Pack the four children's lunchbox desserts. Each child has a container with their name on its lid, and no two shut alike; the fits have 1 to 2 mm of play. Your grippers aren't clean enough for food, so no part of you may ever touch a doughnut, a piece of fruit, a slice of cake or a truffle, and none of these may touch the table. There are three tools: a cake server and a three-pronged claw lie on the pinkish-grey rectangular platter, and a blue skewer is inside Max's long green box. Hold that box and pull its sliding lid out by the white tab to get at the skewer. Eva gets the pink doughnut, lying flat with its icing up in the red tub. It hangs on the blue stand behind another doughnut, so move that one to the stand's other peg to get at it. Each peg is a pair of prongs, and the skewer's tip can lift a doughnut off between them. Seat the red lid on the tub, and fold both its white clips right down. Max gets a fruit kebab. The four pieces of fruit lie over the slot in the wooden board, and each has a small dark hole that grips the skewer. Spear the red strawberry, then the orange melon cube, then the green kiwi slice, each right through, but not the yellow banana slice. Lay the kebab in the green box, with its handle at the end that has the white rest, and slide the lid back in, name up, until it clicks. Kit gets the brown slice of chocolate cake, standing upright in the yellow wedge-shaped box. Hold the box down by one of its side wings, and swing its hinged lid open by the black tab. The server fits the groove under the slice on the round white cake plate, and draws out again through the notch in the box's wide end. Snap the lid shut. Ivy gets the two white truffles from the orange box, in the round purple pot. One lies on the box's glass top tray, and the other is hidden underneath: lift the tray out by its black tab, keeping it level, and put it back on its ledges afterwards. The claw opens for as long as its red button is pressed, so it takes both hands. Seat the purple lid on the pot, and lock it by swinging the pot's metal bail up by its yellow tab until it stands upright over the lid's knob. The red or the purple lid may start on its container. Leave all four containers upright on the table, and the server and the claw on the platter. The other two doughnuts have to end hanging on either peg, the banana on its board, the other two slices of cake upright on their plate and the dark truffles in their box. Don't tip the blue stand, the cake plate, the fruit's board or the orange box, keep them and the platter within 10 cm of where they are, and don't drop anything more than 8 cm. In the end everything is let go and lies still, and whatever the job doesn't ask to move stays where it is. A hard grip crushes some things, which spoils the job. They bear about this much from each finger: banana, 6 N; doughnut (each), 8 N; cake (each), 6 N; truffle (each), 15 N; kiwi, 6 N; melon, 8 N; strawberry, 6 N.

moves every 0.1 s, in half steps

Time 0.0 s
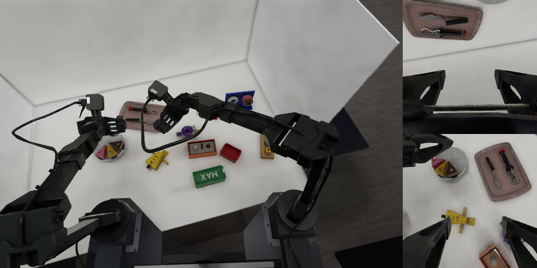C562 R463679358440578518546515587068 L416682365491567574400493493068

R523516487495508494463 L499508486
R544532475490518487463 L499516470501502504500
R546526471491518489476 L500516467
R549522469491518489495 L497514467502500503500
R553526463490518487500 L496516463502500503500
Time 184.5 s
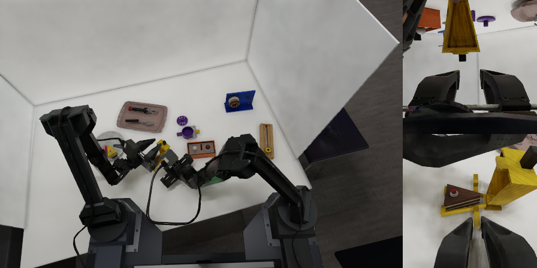C562 R460733338437556553566502575008 L457707352565520574425498566026

hold
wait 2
L512506498
L522508498500498500500
L523508494
L518508501
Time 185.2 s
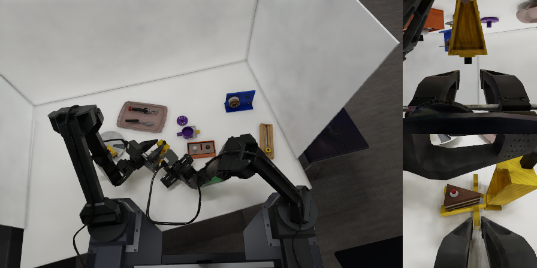C562 R460733338437556553566502575008 L460708352564520574425499566026

L512508508
L513508513
L513508513
L510510513
L507512512
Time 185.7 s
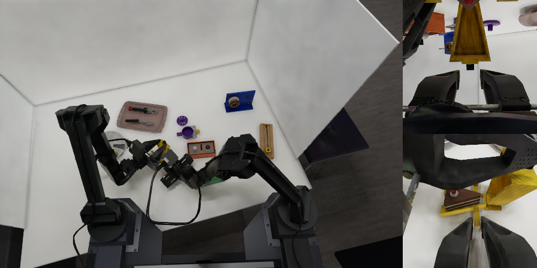C562 R460733338437556553566502575008 L461710353564521574424499565026

L508510514
L506506511
L506502508
L502502506
L504500505
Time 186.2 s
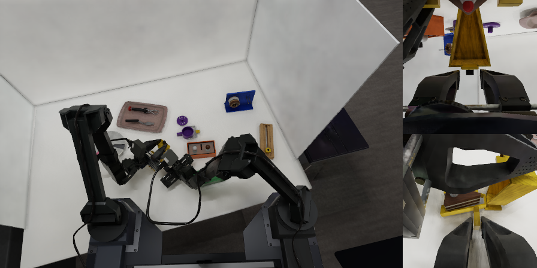C562 R460733338437556553566502575008 L462712354564521574424499565026

L504500505
L504500505
L502500503
hold
hold
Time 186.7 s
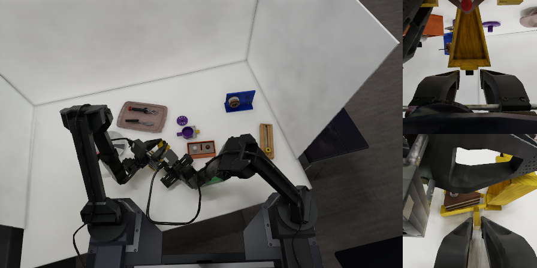C562 R460733338437556553566502575008 L462712354564520574424499565026

hold
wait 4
L500500500498500501482
L500502500498500501482
L498498501500500500491
L498498501
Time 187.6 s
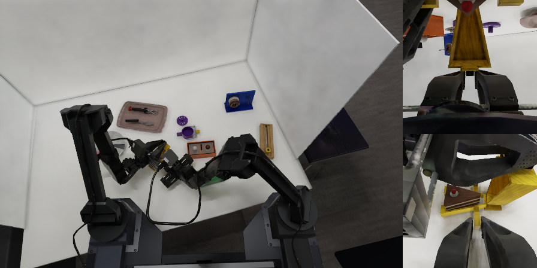C562 R460733338437556553566502575008 L462712354564520574425499566011

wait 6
L493496491495500504500
L484494482492500509500
L475496469486500514500
L467498462482498516500
L461504454478498520500
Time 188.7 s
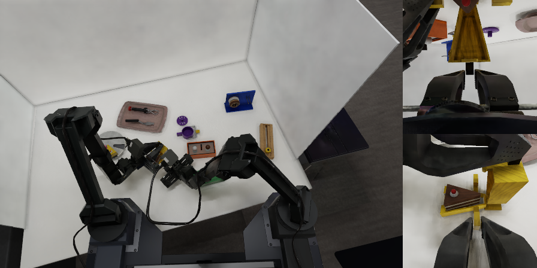C562 R460733338437556553566502575008 L459710350563531571426498567011

L457512450472498522500
L456524448469496525500
L456532448470496526500
L457542450467496526500
L459550448464496526500
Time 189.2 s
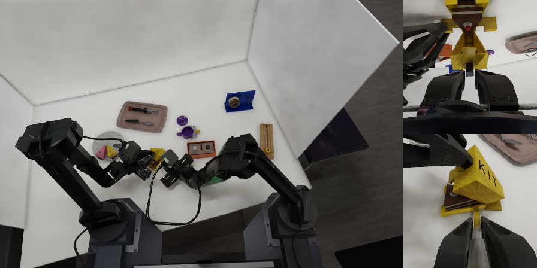C562 R460733339437556554566502575008 L451713341555554564426497567011

L464556455464496526500
L470552462469498525500
L478542472475498520500
L484534480480498516500
L489530483482500512500
